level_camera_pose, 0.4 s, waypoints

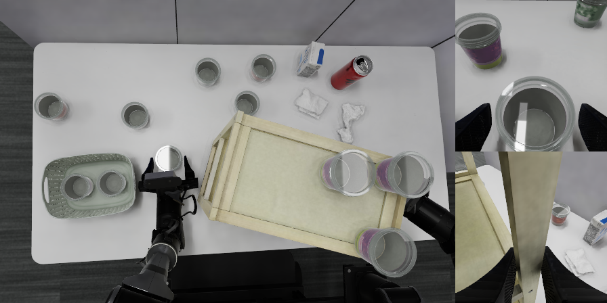R 356 661 23, -67 42 61, 68 0 74, 21. L -55 872 45, -5 57 82, 100 -1 6, 78. Camera 935, 11 99 8, 99 -11 0
R589665256433542561568500574021 L486718261495557582600499506078

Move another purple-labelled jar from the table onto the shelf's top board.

R589665256433542561568500574016 L486719263495556583600500507054
